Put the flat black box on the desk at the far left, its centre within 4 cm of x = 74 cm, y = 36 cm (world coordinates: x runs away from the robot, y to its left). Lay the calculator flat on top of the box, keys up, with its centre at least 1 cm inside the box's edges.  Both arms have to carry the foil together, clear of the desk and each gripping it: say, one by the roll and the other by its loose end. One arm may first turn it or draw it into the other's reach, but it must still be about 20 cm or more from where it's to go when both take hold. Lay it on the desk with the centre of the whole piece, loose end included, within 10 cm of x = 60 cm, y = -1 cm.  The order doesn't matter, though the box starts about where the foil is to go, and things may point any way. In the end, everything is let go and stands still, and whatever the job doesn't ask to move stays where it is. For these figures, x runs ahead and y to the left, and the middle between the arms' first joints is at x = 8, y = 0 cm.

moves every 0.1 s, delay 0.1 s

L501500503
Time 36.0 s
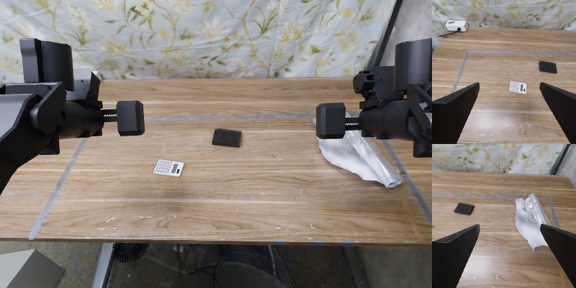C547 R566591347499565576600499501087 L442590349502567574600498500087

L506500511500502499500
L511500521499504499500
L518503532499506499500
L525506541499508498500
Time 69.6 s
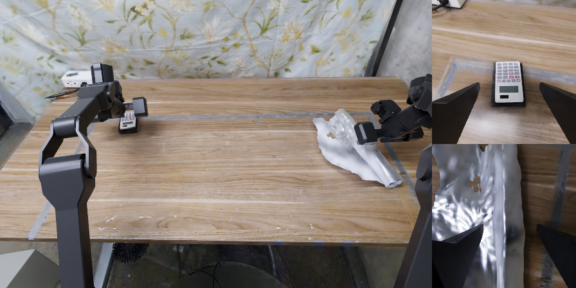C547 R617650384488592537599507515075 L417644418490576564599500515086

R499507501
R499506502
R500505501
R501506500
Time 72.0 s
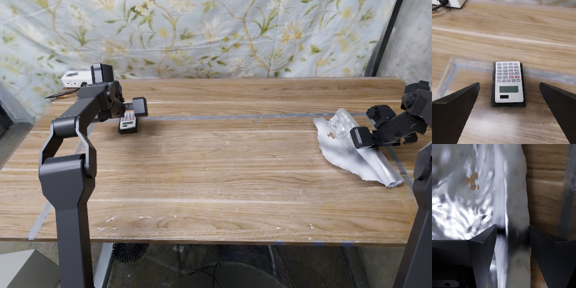C547 R616655385488592537599507515038 L417644418490576564599500515086

R500500500500500500495
R501497499500500500506
R500494499
R500495500
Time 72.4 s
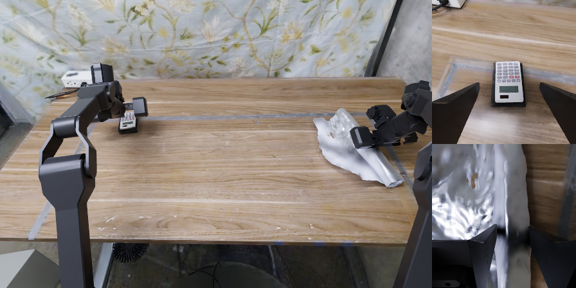C547 R616654385488592537599507515037 L417644418490576564599500515086

hold
hold
hold
R495500501
R490499500
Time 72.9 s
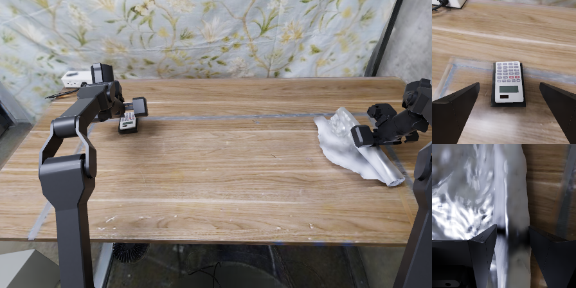C547 R616653385488592537599507515037 L417644418490576564599500515086

R491500500
R492500500
R492499501
R491500500
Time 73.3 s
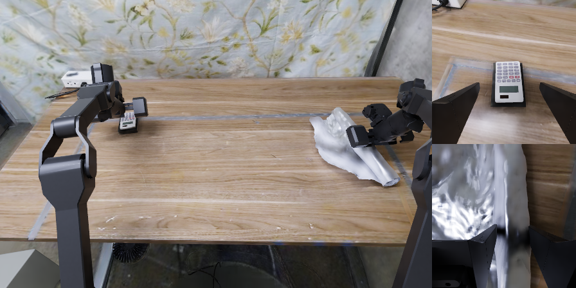C547 R612653385488592537599507515037 L417644418490576564599500515086

R491500500
R493500500
R493500500
R494500500
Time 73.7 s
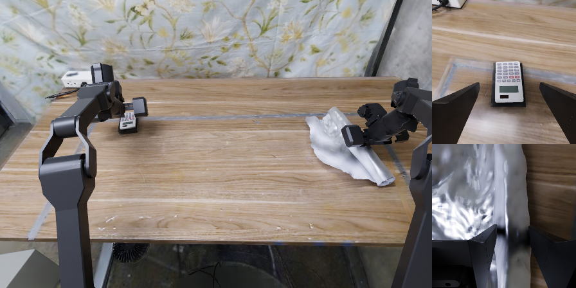C547 R609653385488592537599507515037 L417644418490576564599500515086

R494500501
R494500501
R494501500
R496501499
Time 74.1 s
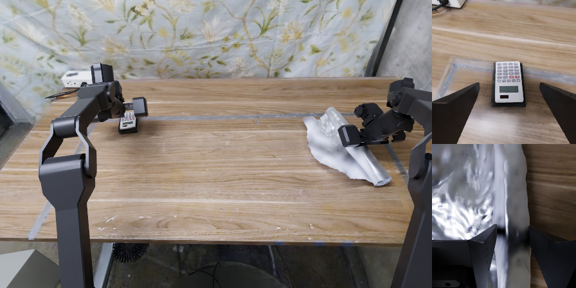C547 R606653386488592537599507515037 L417644418490576564599500515086

R495501500
R496500501
R497501500
R496502500
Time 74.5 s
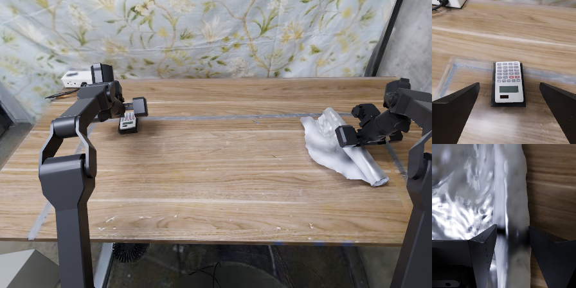C547 R605653386488592537599507515037 L417644418490576564599500515086

R496502500
R496502500
R496502500
R496502500
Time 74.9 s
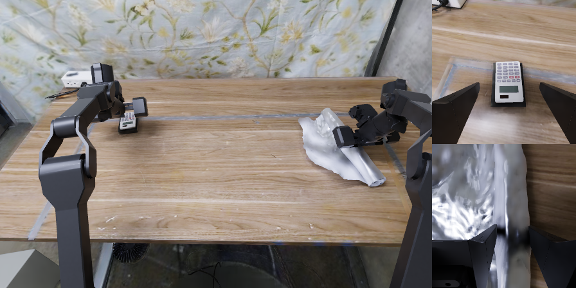C547 R603654386488592537599507515037 L417644418490576564599500515086

R497501500
hold
hold
hold
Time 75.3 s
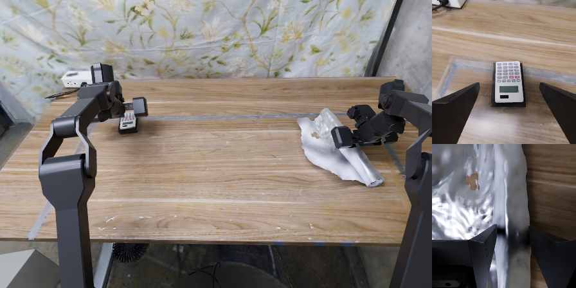C547 R602655386488592537599507515037 L417644418490576564599500515086

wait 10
L503500501500501500500
L513500502500505502500
L529500504500510505500
L546501505500516508500
L560500505501521510500
L571500503502525511500
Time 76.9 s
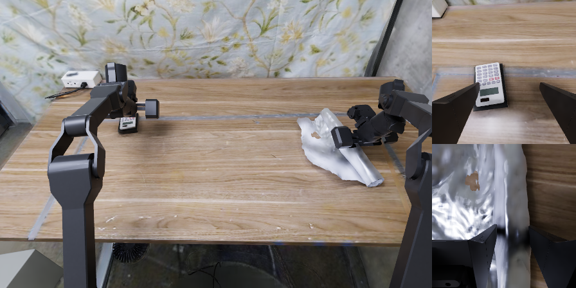C547 R602654386488592537599507515037 L430644420495576565600508499086

L581499499503529513500
L590499494504532515500
L597498487506534517500
L601499480507536517500
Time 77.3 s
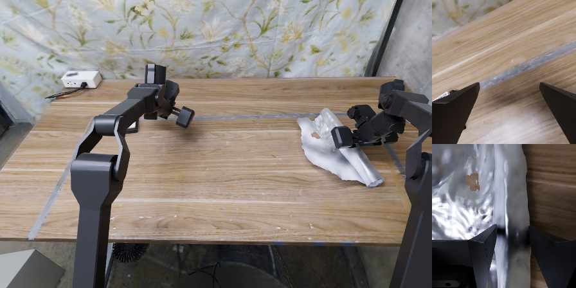C547 R602654386488592537599507515037 L463644419509573568588526460086

L604499472508537518500
L604498464510538518500
L602498457511538517500
L598499450512537516500
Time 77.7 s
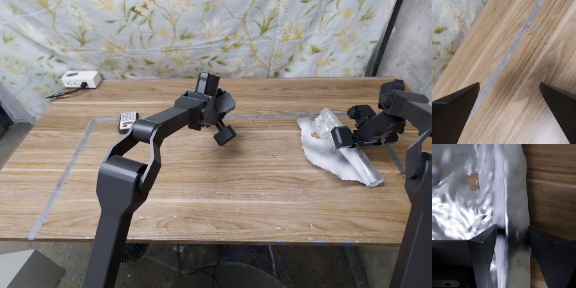C547 R602654386488592537599507515037 L505643407529570566547549427086

L593499444513537516500
L587499439514536515500
L579499437515534513500
L569499437515531511500
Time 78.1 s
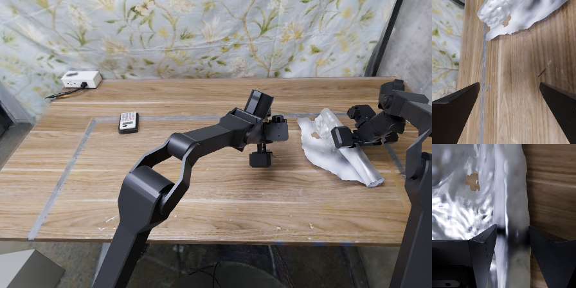C547 R602654386488592537599507515037 L541643384547567558495567426086

L559499440514528510500
L550497444513525508500
L541499449511522506500
L531500458509517505500
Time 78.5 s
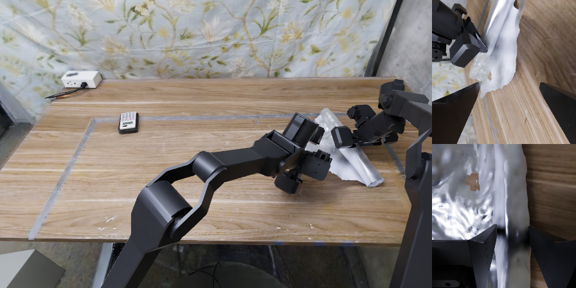C547 R602654386488592537599507515037 L564642361560563548461576448086

L522499469507512503500
L512499482504507502500
L504500493502503501500
hold
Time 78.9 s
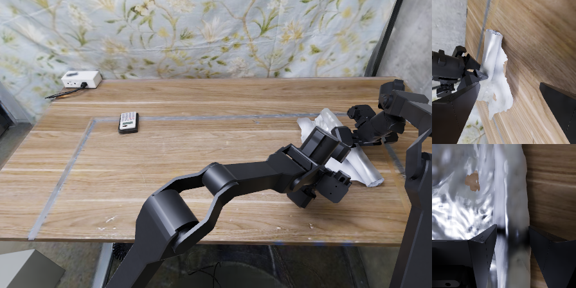C547 R602654386488592537599507515037 L572642350565562543451578461086

hold
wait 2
L505502500500499500495
L511502501500498500495
L514505502500498500492
